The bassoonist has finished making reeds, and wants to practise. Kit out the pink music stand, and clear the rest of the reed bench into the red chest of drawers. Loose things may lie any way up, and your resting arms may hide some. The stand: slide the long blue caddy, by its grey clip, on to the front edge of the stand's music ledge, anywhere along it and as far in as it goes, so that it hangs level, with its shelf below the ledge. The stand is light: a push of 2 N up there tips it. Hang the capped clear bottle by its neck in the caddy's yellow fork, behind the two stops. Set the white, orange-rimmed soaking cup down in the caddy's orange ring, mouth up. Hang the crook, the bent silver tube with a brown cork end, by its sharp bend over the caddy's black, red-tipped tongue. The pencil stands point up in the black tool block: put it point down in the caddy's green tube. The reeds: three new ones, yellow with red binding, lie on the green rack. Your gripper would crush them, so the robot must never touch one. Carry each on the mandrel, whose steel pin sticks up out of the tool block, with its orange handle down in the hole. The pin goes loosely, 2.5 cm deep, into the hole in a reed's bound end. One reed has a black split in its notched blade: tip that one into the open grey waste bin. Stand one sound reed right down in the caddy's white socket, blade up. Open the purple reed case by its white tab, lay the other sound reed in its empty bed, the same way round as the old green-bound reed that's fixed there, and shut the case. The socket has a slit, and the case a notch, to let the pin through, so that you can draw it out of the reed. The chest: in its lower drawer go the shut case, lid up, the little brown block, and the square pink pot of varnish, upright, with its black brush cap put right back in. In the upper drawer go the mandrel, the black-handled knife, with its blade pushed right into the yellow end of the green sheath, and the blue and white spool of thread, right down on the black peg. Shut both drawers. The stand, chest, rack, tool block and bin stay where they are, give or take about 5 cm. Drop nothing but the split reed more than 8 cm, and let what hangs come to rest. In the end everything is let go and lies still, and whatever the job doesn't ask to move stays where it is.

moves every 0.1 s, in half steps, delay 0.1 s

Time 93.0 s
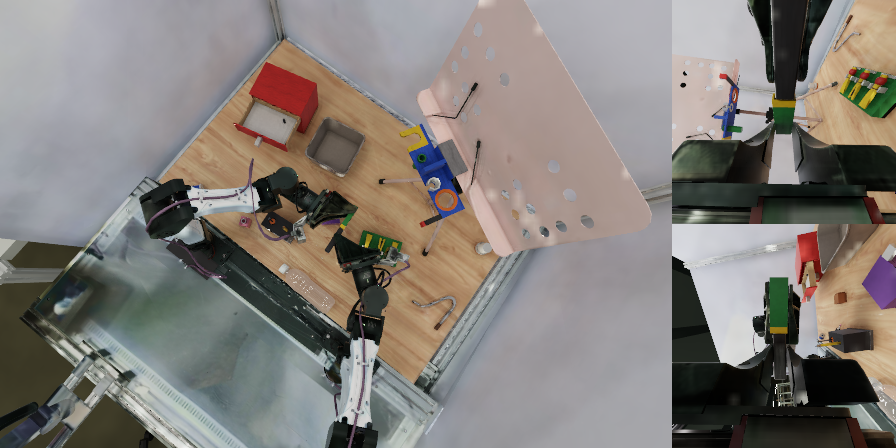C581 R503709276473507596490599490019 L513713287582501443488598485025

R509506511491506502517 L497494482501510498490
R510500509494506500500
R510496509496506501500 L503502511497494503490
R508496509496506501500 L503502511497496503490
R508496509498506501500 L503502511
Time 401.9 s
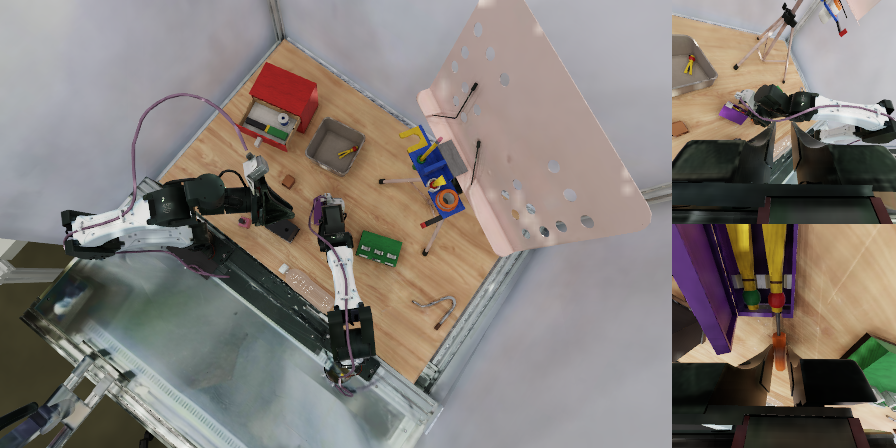C581 R497771278488595528599511505018 L477688287595529514529440426021

R500498506
R501498504
R501498504
R501498504
R501498504
R501498504
R501498504
R501498504
R501498504
R501498504
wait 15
R500500492
R499500481
R500500473
R502502463
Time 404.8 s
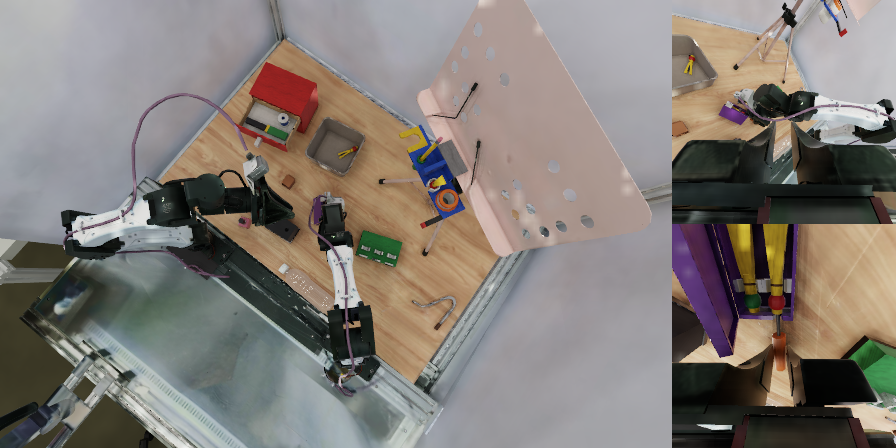C581 R497771279488595529599511506018 L477688287595529514529440426021

R502500457
R501500452
R501502454
R500500456
R500500456
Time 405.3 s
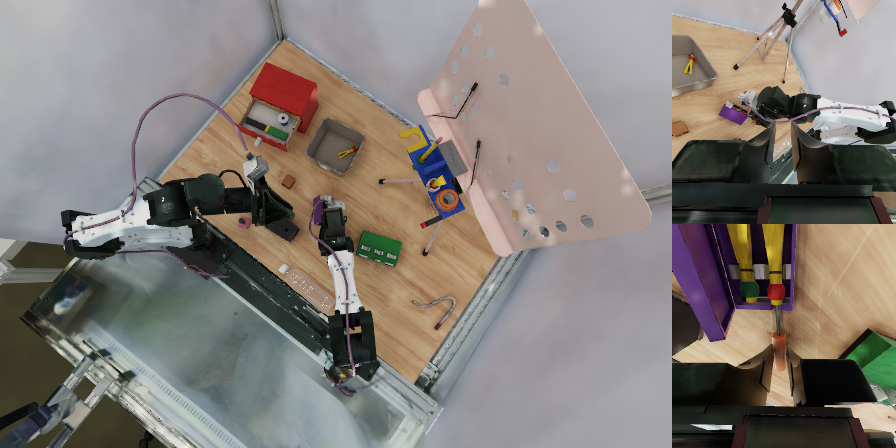C581 R497771276487595530599511506018 L477688287595529514529440426021

R501500454
R499500462
R499500468
R497500474
R497500474
